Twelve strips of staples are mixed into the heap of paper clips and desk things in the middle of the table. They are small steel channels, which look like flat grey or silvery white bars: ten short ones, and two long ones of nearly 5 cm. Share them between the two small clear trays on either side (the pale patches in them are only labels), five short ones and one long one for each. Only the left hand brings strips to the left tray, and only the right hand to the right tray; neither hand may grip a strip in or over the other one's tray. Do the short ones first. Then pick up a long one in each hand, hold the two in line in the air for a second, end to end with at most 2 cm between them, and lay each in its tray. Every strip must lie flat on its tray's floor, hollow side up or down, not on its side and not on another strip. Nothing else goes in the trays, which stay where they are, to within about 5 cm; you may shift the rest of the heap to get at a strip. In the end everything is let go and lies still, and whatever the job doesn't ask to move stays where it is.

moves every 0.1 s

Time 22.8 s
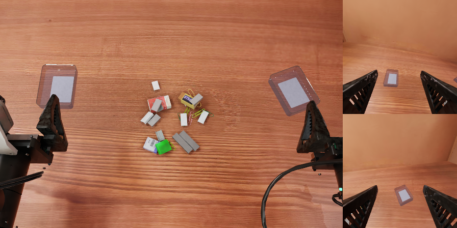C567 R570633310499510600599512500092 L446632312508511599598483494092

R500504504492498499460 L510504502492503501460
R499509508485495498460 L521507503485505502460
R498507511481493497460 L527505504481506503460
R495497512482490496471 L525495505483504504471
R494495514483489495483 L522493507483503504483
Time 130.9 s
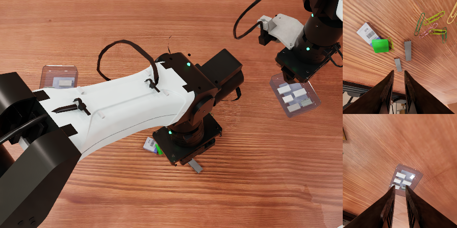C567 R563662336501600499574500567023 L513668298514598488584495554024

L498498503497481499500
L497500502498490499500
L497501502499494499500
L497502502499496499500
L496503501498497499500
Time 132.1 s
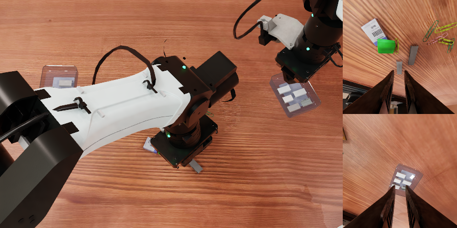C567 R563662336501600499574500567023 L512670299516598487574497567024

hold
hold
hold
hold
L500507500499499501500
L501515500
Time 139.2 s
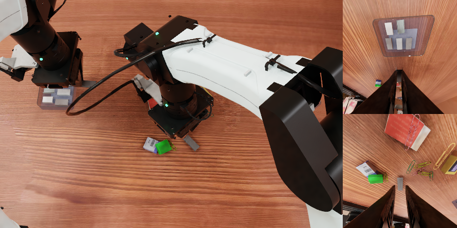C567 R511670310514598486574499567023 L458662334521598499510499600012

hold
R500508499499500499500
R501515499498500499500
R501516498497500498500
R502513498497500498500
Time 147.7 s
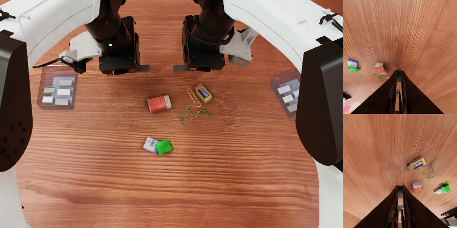C567 R514663342479598498506500400012 L482662342522597503492498600012

R533482505506491502500 L458484507506503500500
R533485504506490502500 L458487503505504500500
R535490501505490501500 L457491499504505500500
R536491501504490501500 L457494495502505501500
R535490502505490501500 L458494494502505501500
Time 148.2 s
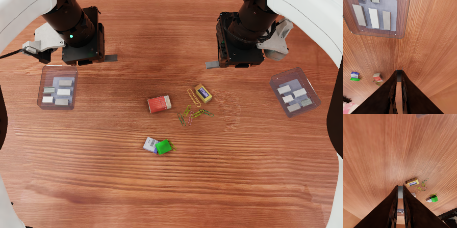C567 R530662343480598499513502401012 L466661347522597507493494600012

R534489501505490501500 L458494494502506500500
R535489500504490501500 L457494493502506500500
R535489500504490501500 L458495493502505500500
R535490500504490501500 L460496492501505500500
R535491499504490501500 L460497492501506500500
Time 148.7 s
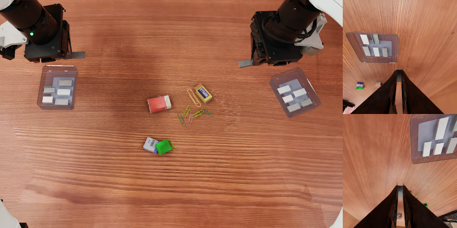C567 R547662344480598499520503402012 L450661349520597509496492600012

R534491499504489501500 L466505489499505500500
R534491499504489501500 L471512488498505499500
R534491499504489500500 L484523485495505499500
R533492499504490500500 L493532481493504498500
R521492500503492500500 L498529482493503498500
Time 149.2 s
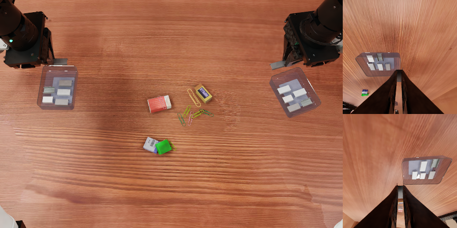C567 R563663344481598499528504404012 L442666347520598506499494600012

R515498498502492500500 L498517485495502498500
R512502497501493501500 L497508490497501498500
R511506497500494501500 L497505492
R508506496499496501500 L497505492
R504510495498497501500 L497505492
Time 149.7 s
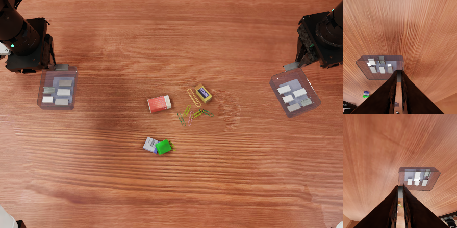C567 R568663344481598499532506406012 L441668345521598504500495600012

R500513494497497501500 L498505492
R498515492497498501500 L499504494
R498516493497498501500 L500502496
R498514494 L500501498
R497514495498499500500
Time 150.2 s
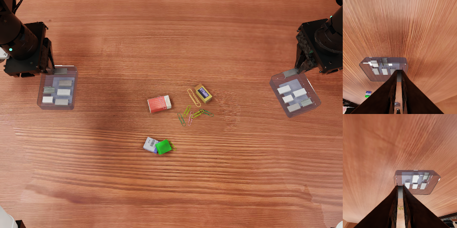C567 R569667342480598496534503406012 L441669344522598503501497600012

R497512495
R498510496
R498507497
R498506497
R498506497
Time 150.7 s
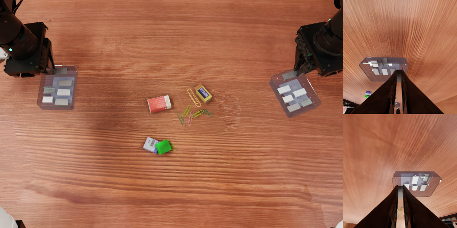C567 R569668341480598496534503406012 L441669344522597503501497600012

R498506497
R498504498
R499503499
hold
hold
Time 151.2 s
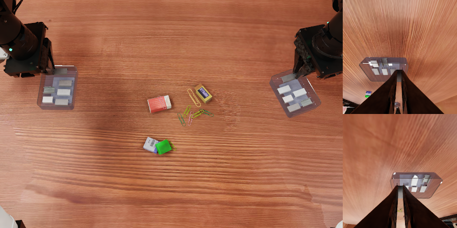C567 R569669341480598495534502406012 L441669344522597503501497600012

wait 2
R498500500500499501500
R497500501500498502500
R497506501499498502500 L501506500499500500500
R497512501498499502500 L502513500498499499500
R498513502 L502515499
R497511502 L502514500
